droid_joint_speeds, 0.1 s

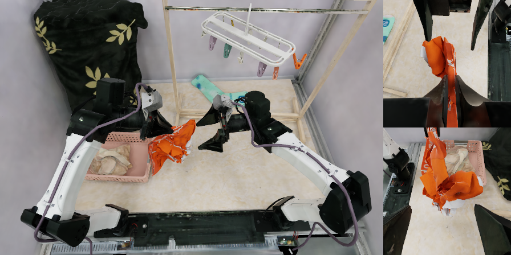R joints 30 72 59 -1 -61 -10, 222 -9 296, -3 99 -12, 100 2 -4, 88. L joints -20 72 89 -57 56 33, 209 88 357, 12 -93 -34, -99 -13 0, 9. Camera -184 18 932, 56 0 -83, -3 -100 -2

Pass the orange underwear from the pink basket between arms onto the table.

[0.24, 0.12, 0.08, 0.08, 0.23, 0.06, 0.00, 0.00, 0.00, 0.00, 0.00, 0.00, 0.00, 1.00]
